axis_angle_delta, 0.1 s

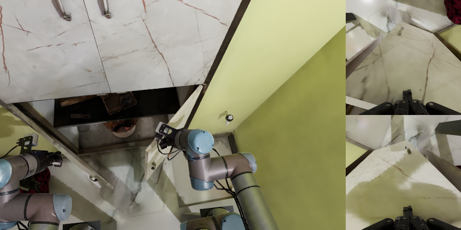R 382 -80 1001, 33 27 -91, -51 86 7, 0. L 341 356 1008, 37 -23 -90, 40 91 -7, 0. Camera 102 25 1999, 35 -13 -93, -10 -99 10

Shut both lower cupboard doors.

right position: 1.2 1.8 0.1; rotation: 0.40 -0.86 -0.32 3.1
left position: 1.4 -1.9 -0.1; rotation: -0.27 -0.91 0.32 3.1; gripper: 0.0
